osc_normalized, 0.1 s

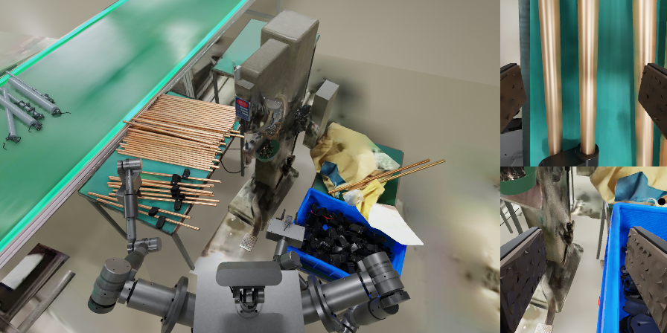R 368 -196 213, 87 -30 -38, -32 -95 2, 48. L 532 582 56, -6 9 -99, 96 -28 -9, 73. Camera -183 10 1389, 57 -2 -82, -2 -100 1

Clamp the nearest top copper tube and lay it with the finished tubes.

[0.000, 0.000, 0.000, 0.000, 0.000, 0.000, -0.22, 0.001, 0.003, 0.009, 0.000, 0.000, 0.000, -1.00]
